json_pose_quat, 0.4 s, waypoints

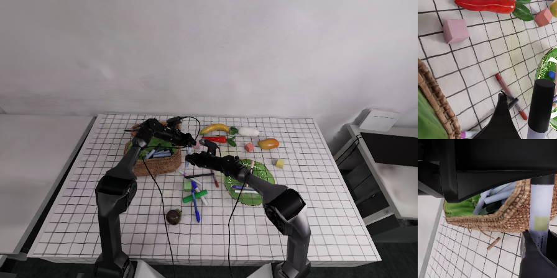R 417 80 154, 45 74 -51, 23 -64 -73, 14. L 486 84 179, 24 -63 -73, -32 -77 56, 55. Camera -65 10 894, 63 -2 -78, 1 -100 3
{"right": {"position": [0.417, 0.080, 0.154], "rotation": [0.423, -0.868, -0.006, -0.261], "gripper": 0.014}, "left": {"position": [0.486, 0.084, 0.179], "rotation": [0.322, 0.924, -0.113, 0.172], "gripper": 0.055}}

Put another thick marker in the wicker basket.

{"right": {"rotation": [0.424, -0.867, -0.006, -0.263], "gripper": 0.000}, "left": {"position": [0.488, 0.081, 0.178], "rotation": [0.332, 0.921, -0.103, 0.174], "gripper": 0.005}}
